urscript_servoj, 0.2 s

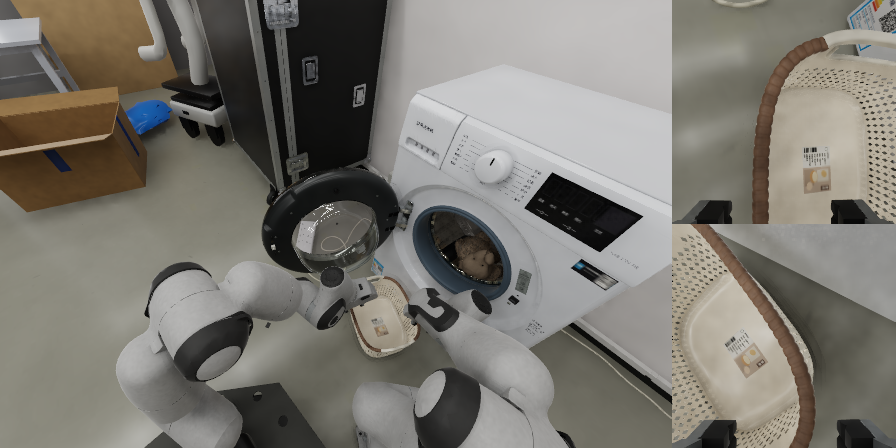R joints -8 -26 -30 -171 10 144 23, 273 -388 187, 14 29 -95, -34 -88 -32, 49. L joints -27 8 -22 -144 -9 170 -11, 343 -149 184, 14 -29 -95, 27 -91 32, 49. Camera -100 -64 1105, 68 -1 -73, 1 -100 3
servoj([-0.1415, -0.4554, -0.5205, -2.9836, 0.1722, 2.5217, 0.4069]) # right
rq_move(95) # right
servoj([-0.4779, 0.1463, -0.3868, -2.5112, -0.1637, 2.9607, -0.1991]) # left
rq_move(94) # left

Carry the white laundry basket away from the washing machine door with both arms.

servoj([-0.1404, -0.4549, -0.5205, -2.9836, 0.1727, 2.5223, 0.4069]) # right
rq_move(90) # right
servoj([-0.4798, 0.1415, -0.3861, -2.5162, -0.1615, 2.9636, -0.2024]) # left
rq_move(91) # left
